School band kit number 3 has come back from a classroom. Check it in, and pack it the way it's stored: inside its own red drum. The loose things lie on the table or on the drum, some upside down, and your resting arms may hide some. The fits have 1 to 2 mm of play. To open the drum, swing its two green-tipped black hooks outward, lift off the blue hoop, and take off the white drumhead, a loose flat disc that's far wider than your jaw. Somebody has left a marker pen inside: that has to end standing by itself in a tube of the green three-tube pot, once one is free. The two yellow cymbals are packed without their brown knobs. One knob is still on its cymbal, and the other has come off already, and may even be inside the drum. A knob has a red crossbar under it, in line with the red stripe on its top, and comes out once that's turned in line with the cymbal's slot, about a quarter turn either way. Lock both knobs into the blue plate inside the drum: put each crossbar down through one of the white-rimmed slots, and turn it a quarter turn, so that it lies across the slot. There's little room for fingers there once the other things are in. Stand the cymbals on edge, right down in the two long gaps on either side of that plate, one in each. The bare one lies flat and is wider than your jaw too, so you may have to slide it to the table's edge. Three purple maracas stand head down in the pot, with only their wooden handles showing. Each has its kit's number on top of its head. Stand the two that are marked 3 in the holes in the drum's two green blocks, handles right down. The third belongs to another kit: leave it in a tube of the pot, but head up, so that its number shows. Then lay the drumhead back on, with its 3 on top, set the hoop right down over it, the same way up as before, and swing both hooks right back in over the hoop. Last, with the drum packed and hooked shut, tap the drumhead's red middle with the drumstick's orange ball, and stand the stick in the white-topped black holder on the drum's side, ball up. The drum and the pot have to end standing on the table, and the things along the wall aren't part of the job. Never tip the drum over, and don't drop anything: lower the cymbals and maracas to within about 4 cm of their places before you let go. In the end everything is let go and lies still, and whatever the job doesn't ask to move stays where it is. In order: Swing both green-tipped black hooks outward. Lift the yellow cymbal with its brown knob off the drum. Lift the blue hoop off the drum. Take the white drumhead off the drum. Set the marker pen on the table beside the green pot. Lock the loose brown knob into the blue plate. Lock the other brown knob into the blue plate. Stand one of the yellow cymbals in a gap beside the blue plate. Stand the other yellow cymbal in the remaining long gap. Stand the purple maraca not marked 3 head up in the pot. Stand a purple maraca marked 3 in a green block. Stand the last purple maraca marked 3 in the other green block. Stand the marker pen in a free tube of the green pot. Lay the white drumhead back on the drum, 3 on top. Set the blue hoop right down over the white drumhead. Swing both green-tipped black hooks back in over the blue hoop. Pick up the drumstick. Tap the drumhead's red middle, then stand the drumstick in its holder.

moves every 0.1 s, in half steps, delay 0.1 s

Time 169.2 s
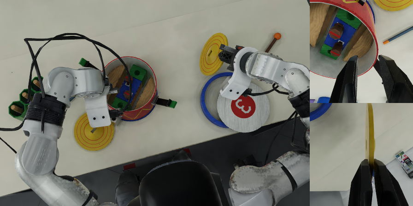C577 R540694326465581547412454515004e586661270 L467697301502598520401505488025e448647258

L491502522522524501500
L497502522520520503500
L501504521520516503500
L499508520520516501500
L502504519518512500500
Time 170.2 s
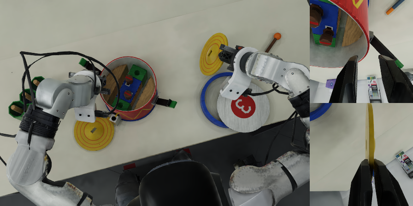C577 R540694326465581547412454515004e586661270 L463699310507588546401501513025e443652254

L505502503
L506502499
L506502499
L507502498
L507502498
L504502499
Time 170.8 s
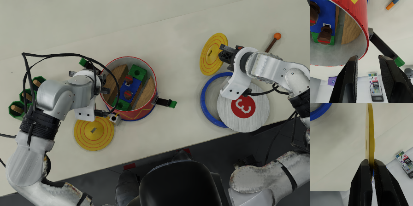C577 R540694326465581547412454515004e586661270 L463699310507587548401500515025e442653253

hold
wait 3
L502510499
L502518499
L502528499
L500530500
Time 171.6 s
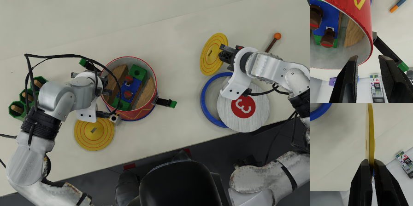C577 R540694326465581547412454515004e586661270 L464702310509587548401502515025e442654253

L500530500
L500528500
L500518498
L500508500
hold
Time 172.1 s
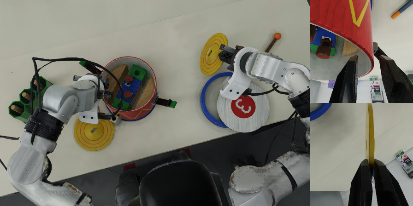C577 R540694326465581547412454515004e586661270 L465707310508587549401501515025e441656253

hold
L498502500500500502475
L498502500500500502475
L498502500500500502488
L500502498498500501495
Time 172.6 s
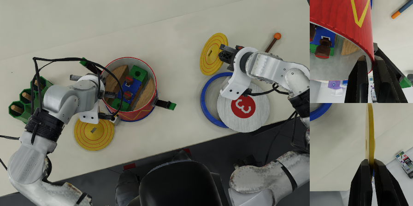C577 R540694326465581547412454515004e586661270 L464707310508587549401501515006e442656253

L500502498498500500495
L500502498498500500495
L507500498
L513500497
L522500495
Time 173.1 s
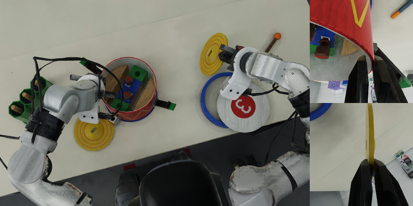C577 R540694326465581547412454515004e586661270 L464707310507587548401500514006e442656254

L530500495
L539500493
L547500491499506496495
L556500491498508493496
L558500491498508493496
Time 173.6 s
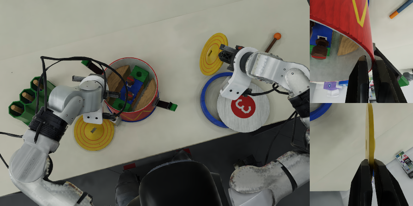C577 R540694326465581547412454515004e586661270 L466707310502587550401497511005e442656254

L549500491498508493496
L544500490498506493496
L539500491498506493496
L543500492498508493496
L539500493498508493496
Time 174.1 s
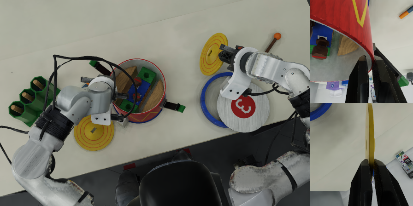C577 R540694326465581547412454515004e586661270 L471707309503587549401497511005e443657256

L539500493498508493496
L539500491498506493496
L539500493498506493496
L532500493498508493496
L528500494498508493496
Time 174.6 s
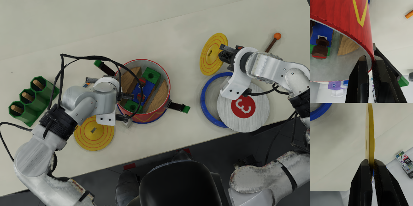C577 R540694326465581547412454515004e586661270 L474707309503587549401497511005e444657257

L524500493498508493496
L524500493499506494496
L524500493499506494496
L522500493499506496496
L514500495497504495496
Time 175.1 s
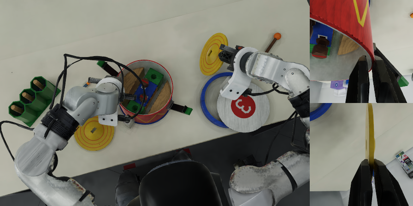C577 R540694326465581547412454515004e586661270 L475707309505587550401498513005e444657257

L507500498
L504500499
hold
hold
hold
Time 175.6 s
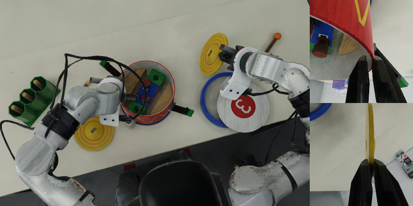C577 R540694326465581547412454515004e586661270 L477707309507587549401500513004e444657257

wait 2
L500500500500496500496
L498500500500494500496
L498500500500490500496
L496500501501486502496
L495500503501484502496
L493500504502482500496
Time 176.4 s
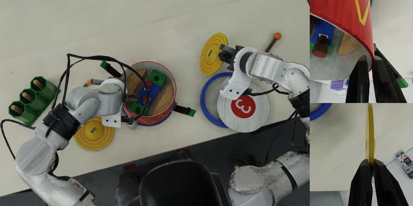C577 R540694326465581547412454515004e586661270 L477707308505588548401500510004e445657257

L490500506502482500496
L490500508504482501496
L488500507503486503496
L486500509503490503496
L486500509503492503496
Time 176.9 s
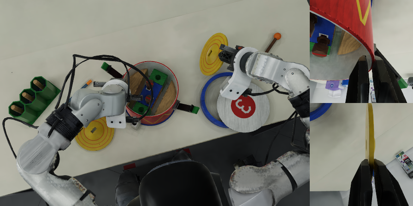C577 R540694326465581547412454515004e586661270 L479707307503588548400501505005e445657258

L486500509503492503496
L488500507503492503496
L488500507503492503496
L486500509503492503496
L486500509503492503496
L486500509503492503496
L488500507503494503496
L488500507503494503496
L488500507503494503496
L488500507503494503496
R480478499500498502496 L488500507503494503522
R459456498501494504496 L488500507503494503522
R440446494498494508496 L485502505501494504516
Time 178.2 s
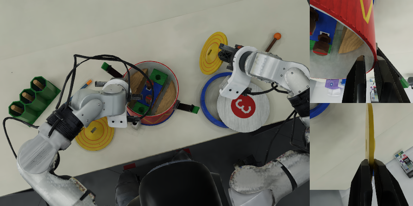C577 R538691326465580548412454513004e585661271 L479707308504587549400503503016e445657258

R437452489497496505496 L483502502501496506500
R437456487495498503496 L487500503
R433466480492498498496 L491500502
R432474475487502495496 L494500501
R432480473485502492496
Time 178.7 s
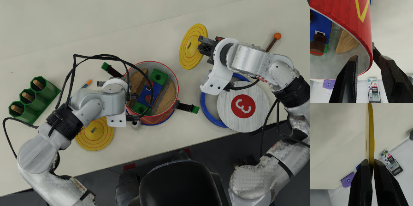C577 R524680325462580547413452510004e578660279 L478707308502587549400501502025e445657258

R436490466481508485496
R438500458477512478496e434462534
R452506462480512481496e449458523
R467518459475518475496 L498484500
R469526451470520472496 L496468499498498500500
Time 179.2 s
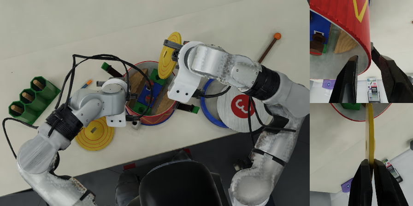C577 R510676317473588540409463519004e564653287 L478707308501587549400501502025e445657257

R468522443469522468496 L477460492496494493517
R482526446465526465496 L461464484491490486517
R493532453468526470496 L442482476486486480509
R497532460472524473496 L436500474484484480500
R500526473480518481496 L450508476484486480500
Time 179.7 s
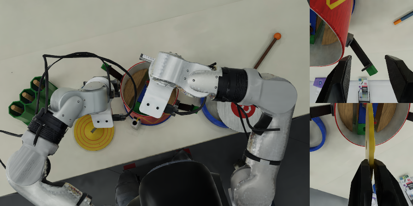C577 R503678306497597524407488535004e552640286 L468701306502590544400506494041e442654253

R500532482487512487496 L455530475481486485500
R502540490490510491496 L457548473479484487500
R500540490494508492496e484490496 L460550476480484489500
R501540494495504495496e487486493 L465554481482486498500
R505536497499504496496 L475556486483490504500
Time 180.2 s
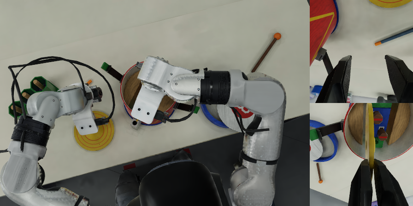C577 R503685302506598516410499543004e547638286 L458708300507594532403513481041e439656249

R504536499 L480556487484492506500
R502528500 L481546491488492505500
R502518500 L487530495493494502500e501522504
R503510503e494486492 L490524498495496505500e501520504
R503506503e495480488 L496518501497498505500
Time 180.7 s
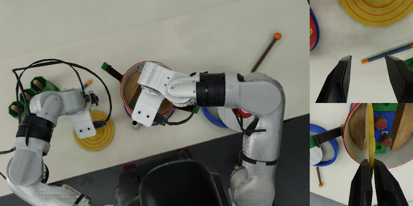C577 R503691301507598516410499544004e546637286 L454718298501597522403507475041e440660251

R504504501 L496516501499498506500
R504504501 L494518499499496506500
L494516499497496505500
L498516500
L499518498495500503500
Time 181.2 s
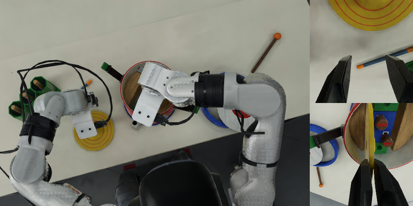C577 R504691301508598516410500544004e545635284 L453722297497598521404503473041e440662252

Re494484490 L495516497497498503500
Re494486490 L497512497
L499506498
R500504500
hold
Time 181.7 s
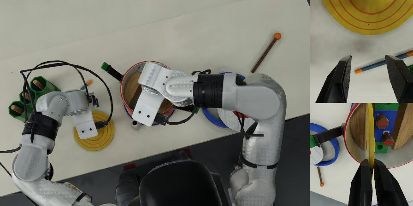C577 R504691301508598516410501544004e544633283 L453724297495598519404501472041e440663253

hold
hold
hold
hold
hold
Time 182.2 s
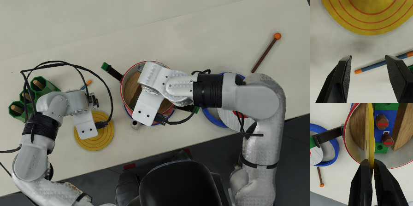C577 R504691302508598515410501544004e544633283 L453724297495598519404501472041e440663253

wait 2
R500500500
R500502500500502502496
R498504500
R498512500
R500518500500504500496
R500532498
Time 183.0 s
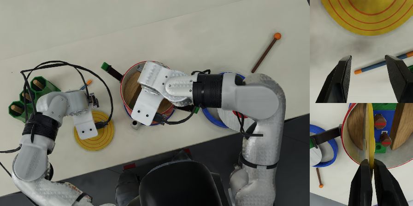C577 R503692302507598516411499545004e544634283 L453724297495598519404501472041e440663253

R502540499
R502546499
R502548500
R502546500
R501540502
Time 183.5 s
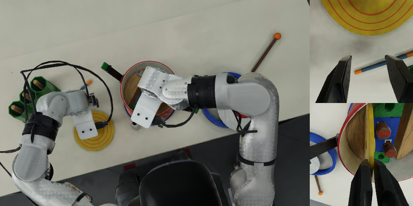C577 R503700301507599514411500546004e542637285 L453724297495598519404501472041e440663253

R503528503
R503524503
R502522500
R502520500
R502520500
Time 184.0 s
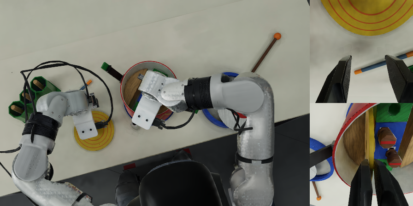C577 R503706301507599515411500546004e541640287 L453724297495598519404501472041e440663253

R502520500
R502516500
R502514500
R502514500
R502512500
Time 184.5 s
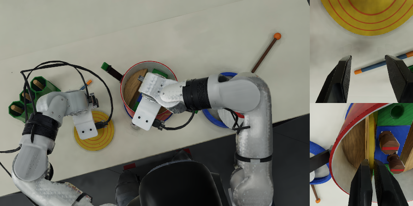C577 R503709301507599515411499546004e540641287 L453724297495598519404501472041e440663253

R502506500
R502504500
R502504500
R502504500
R502504500
R502504500
R502504500
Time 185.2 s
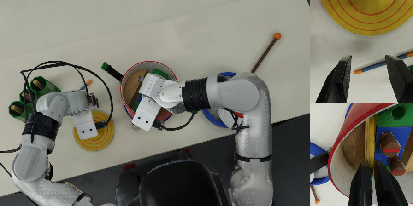C577 R503709301507599515411499546004e540642287 L453724297495598519404501472041e440663253

hold
hold
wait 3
R502502500498500500514
R502502500498500500510
R502502499498500500507
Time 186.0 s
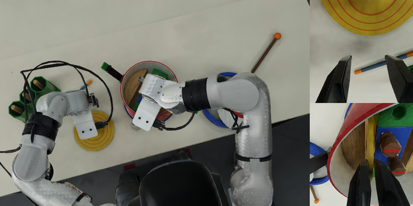C577 R503710301507599515411500546010e540642288 L453724297495598519404501472041e440663253

R498496501
R498496500
R498496500
R498496500
hold
hold
